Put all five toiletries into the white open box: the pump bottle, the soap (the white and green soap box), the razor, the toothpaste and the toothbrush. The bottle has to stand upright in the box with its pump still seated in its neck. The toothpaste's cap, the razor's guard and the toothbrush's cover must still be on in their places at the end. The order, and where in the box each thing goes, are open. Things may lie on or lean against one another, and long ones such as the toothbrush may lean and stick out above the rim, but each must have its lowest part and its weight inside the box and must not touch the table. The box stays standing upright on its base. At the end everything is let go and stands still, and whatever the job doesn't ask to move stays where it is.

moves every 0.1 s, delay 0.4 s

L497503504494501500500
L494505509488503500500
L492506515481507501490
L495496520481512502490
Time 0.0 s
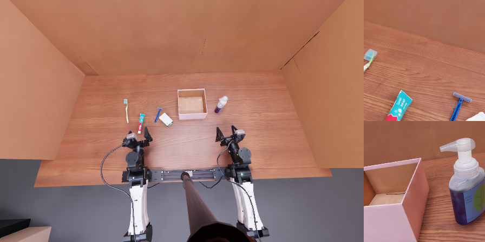C570 R563681306479512597596522518092 L440682304485514598596480518091

L498495525479517503487
L499497528478520504491
L497500530475521506487
L494499532475521507491
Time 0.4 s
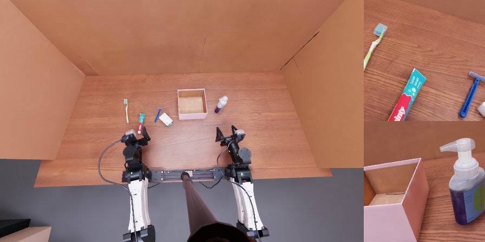C570 R563681306479512597596522518092 L435690306485537592596482523081

L491501534475520509487
L489503534475518511491
L489516529475516512488
L488528525474515513491
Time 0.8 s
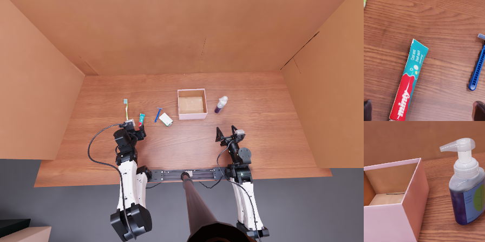C570 R563681306479512597596522518092 L434696313501569572599487511064

L491535513483511511494
L492535506492507510500
L495519503499504508500
L500513497497503504500
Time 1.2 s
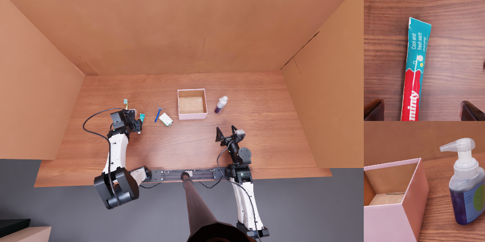C570 R563681306479512597596522518092 L431702319506588547600493500050

L501506498498502502500
L501504500
L501504501
L501504501
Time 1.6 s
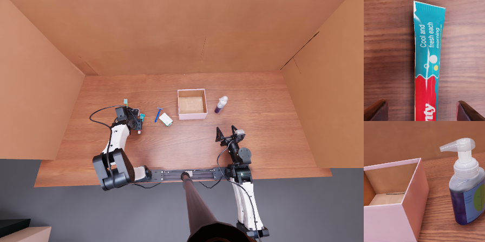C570 R563681306479512597596522518092 L429712321502593537600501494046

L501503500
hold
hold
hold
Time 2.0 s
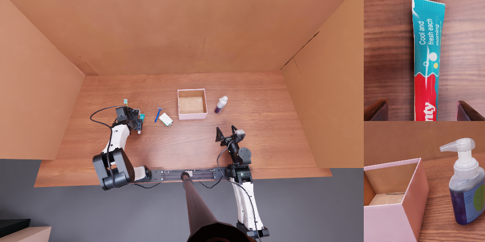C570 R563681306479512597596522518092 L429712321502593536600501493046

L501513501499501499500
L501526502499501497500
L502529500498501497500
L502525498499501497500
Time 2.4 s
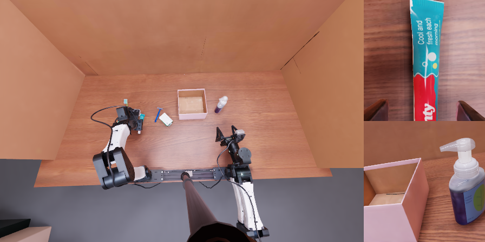C570 R563681306479512597596522518092 L429712321502593536600501492046

L501514501
L501510501
L501508500501500497490
L501508499500500497490
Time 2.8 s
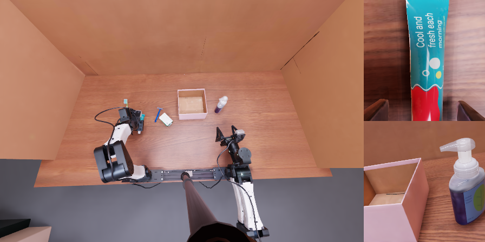C570 R563681306479512597596522518092 L429721322502593536600502491046

L501508496499500498488
L500508495498499498492
L499504496498499499481
L498500497499499499484
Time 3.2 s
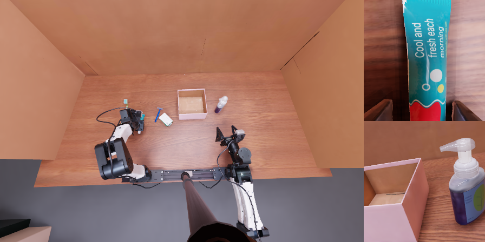C570 R563681306479512597596522518092 L429722324503592539599501490037

L496489503502499500490
L494479508504499501490
L493464514505499501490
L491450523507499502490
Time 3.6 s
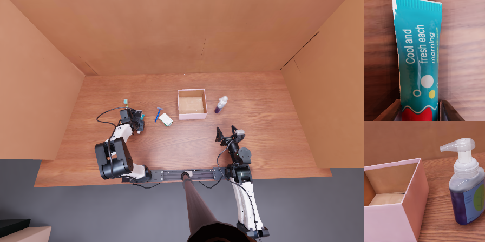C570 R563681306479512597596522518092 L430722325503592540599501489024

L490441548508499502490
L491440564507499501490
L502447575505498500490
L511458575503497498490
